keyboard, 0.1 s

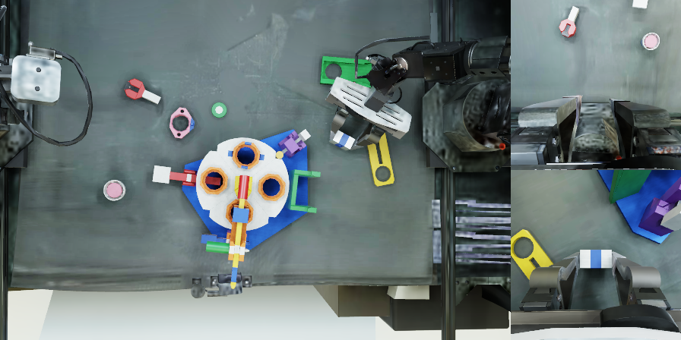R 215 825 85, -23 87 -44, -89 0 46, 38. L -291 604 114, 12 99 0, 0 0 -100, 28. Camera 852, 6 100 3, 100 -6 0

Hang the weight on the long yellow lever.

R> d1 r11 s1 x38
